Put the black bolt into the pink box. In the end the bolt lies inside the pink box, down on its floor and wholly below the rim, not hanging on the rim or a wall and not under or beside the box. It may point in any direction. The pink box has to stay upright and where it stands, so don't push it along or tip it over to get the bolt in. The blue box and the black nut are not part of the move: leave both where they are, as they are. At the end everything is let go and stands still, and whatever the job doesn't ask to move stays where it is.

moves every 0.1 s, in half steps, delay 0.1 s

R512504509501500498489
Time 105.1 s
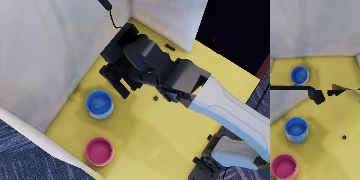C573 R490707325438567542558503581074

R522510520502502494489
R550524544502504486487
R574538563500504477492
R591556572500504469485
R593568572499502465492
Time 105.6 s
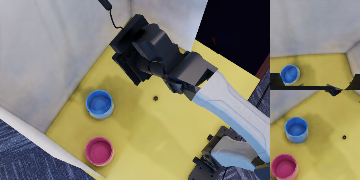C573 R498708334445569547563498578047

R591582570496502462485
R594596568492502459493
R595608565491504456487
R596616561491506456495
R588626559490506458500
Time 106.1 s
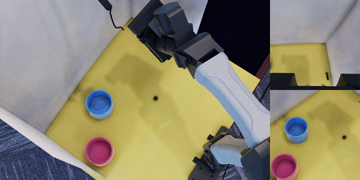C573 R515718350462577551565483574022

R586632556492508461500
R564634538490506468500
R546632521488504474500
R530608504486502482500
R525588492487502486500
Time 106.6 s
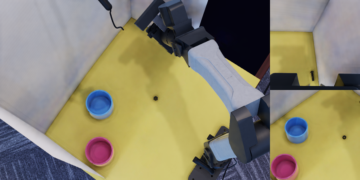C573 R525737362476581554565472571023

R524564488489504489500
R523550485488504491500
R523544485488504491500
R521544483488504493500
R521542485488504493500
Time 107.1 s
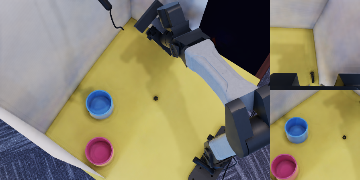C573 R525741363477581553564471571023

R521542483488504493500
R518536486489502493500
R511522489495502495500
R505508495
hold
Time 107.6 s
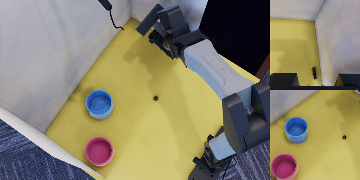C573 R528746361481585549564472572023

hold
hold
R499506502503500503500
R503514505505502505500
R505526503504504507500
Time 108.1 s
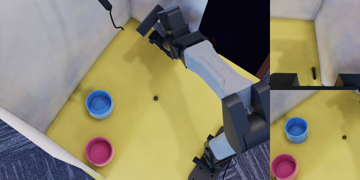C573 R528747362481584551564471571023

R507534506502504507500
R501534504
R497536503
R496528499
R496520499
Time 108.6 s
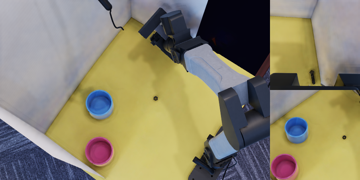C573 R529753364481582554566470569023

R496510499
R496506499
R497506497
R496504499
R497504497
R496502499
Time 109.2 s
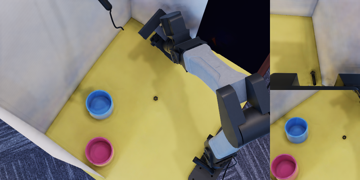C573 R529755364481582553566471569023

R496502499
hold
hold
hold
hold
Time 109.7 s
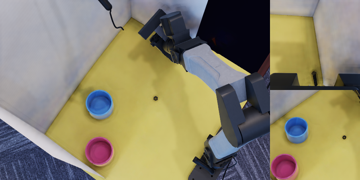C573 R529755363480583553567472569023

R499504502
R499508502
R499516502
R499520502
R499520502
